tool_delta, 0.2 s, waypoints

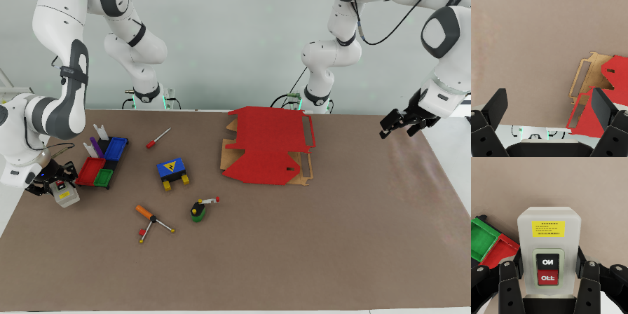R -526 812 460, 1 100 4, -82 3 -57, 57. L 481 579 526, -8 99 8, -98 -6 -18, 88. Camera 891, 3 80 60, 100 -4 0

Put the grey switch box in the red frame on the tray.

R478468485506504531460
